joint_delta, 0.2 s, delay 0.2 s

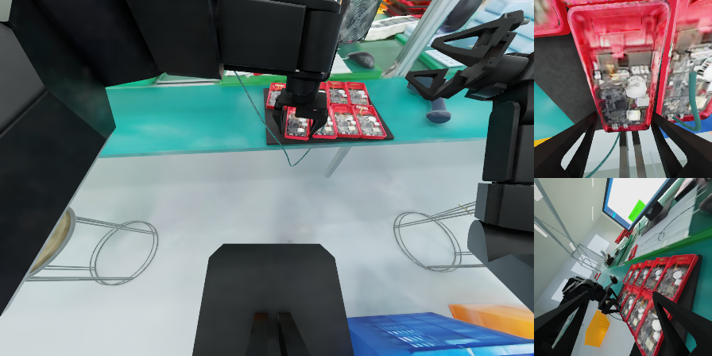R joints -27 42 -5 -92 -112 -3 67, 597 -316 149, 55 84 -5, 45 -34 -82, 91. L joints 92 -2 -96 90 115 75 -71, 524 -52 21, -8 1 -100, -20 -98 1, 75. Torso joints 180. Base. Camera 217 25 305, 50 0 -87, 0 -100 0

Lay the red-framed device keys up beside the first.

R500494495500504498501501 L505500506507501512502465 B500500500
